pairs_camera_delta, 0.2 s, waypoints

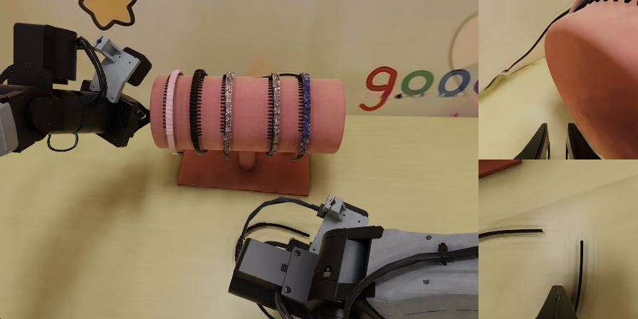R 112 151 560, 13 3 99, 92 37 -13, 0. L -159 -74 619, 45 -9 89, 82 45 -37, 15. Camera 591, -3 -59 -80

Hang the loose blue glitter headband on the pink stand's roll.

R: position x=+15 y=+2 z=-8 rotation rx=+2.0 ry=+8.6 rz=-2.7 | L: position x=+2 y=-6 z=-7 rotation rx=+1.5 ry=+0.8 rz=+0.0 grip=+2
